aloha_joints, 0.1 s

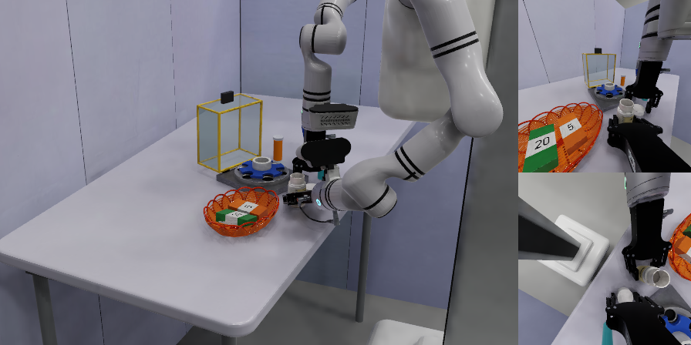R joints 77 114 -159 -76 -113 -65 152, 216 -2 17, 0 0 -100, 85 53 0, 49. L joints 31 -123 104 69 76 53 -51, 226 73 20, 61 -67 -43, -74 -67 0, 38. Camera -151 1232 592, 34 -85 -39, -93 -37 1
[0.544, -2.138, 1.817, 1.211, 1.318, 0.918, -0.887, 0.59, 1.338, 1.993, -2.777, -1.320, -1.978, -1.138, 2.655, 0.76]

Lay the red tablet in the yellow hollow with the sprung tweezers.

[0.544, -2.138, 1.817, 1.211, 1.318, 0.918, -0.887, 0.32, 1.353, 1.953, -2.752, -1.388, -1.965, -1.174, 2.688, 0.78]
